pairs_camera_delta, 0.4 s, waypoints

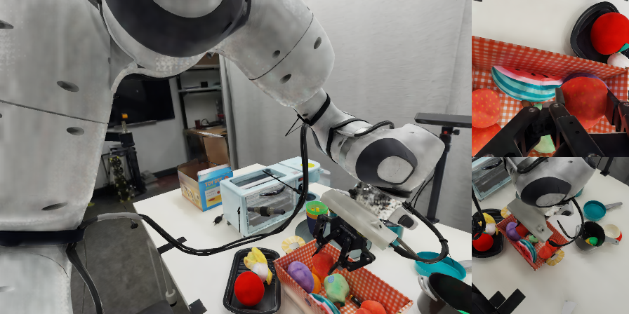R 208 248 545, -42 84 34, -56 -53 63, 42. Camera 570, -10 -95 -28

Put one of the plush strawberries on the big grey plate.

position x=+49 y=-54 z=+126 rotation rx=+1.6 ry=-10.3 rz=-21.7 grip=-40
